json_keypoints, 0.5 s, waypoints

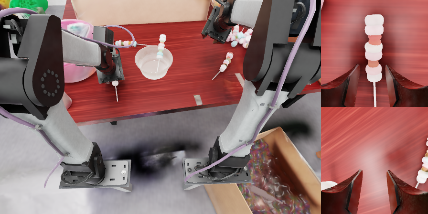R 496 -229 128, 71 -7 -71, -35 -90 -26, 42. L 372 176 19, 54 10 -83, 17 -99 -1, 44. Camera -83 -3 566, 50 -3 -87, -3 -100 1
{"right": {"points": [411.2, -220.8, 212.6, 506.7, -201.5, 135.9, 485.1, -257.0, 119.9]}, "left": {"points": [306.9, 163.9, 118.9, 377.4, 144.2, 18.5, 366.3, 207.6, 18.9]}}

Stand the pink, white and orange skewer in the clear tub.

{"right": {"points": [411.2, -220.6, 212.6, 506.8, -200.9, 136.1, 485.0, -257.2, 119.9]}, "left": {"points": [308.0, 163.8, 119.9, 376.7, 157.2, 19.9, 370.2, 194.3, 20.1]}}
